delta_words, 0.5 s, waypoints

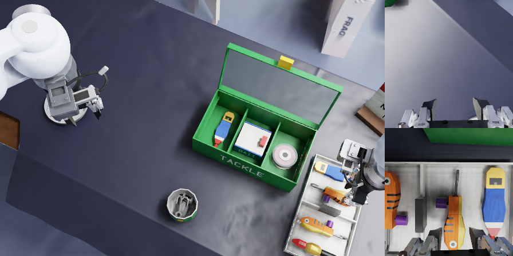R 370 984 233, -2 100 0, 37 0 93, 36. L -231 824 359, 0 100 1, -95 1 -30, 49. Camera 1026, 0 92 38, 100 0 0

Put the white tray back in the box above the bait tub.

R left 11 up 31 near 32 tipaway 8 cw 1 tipleft 19 close 1 L right 0 tipaway 0 open 1
